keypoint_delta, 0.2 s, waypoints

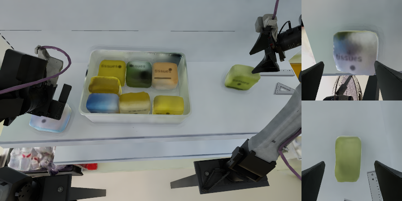R 392 467 416, -64 76 12, 17 -1 98, 85. L -302 495 241, -19 80 57, 93 33 -16, 86. Camera 618, 5 88 47, 100 -5 0

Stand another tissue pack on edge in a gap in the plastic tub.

R501500500499500495501500504 L500500500506501499498498502
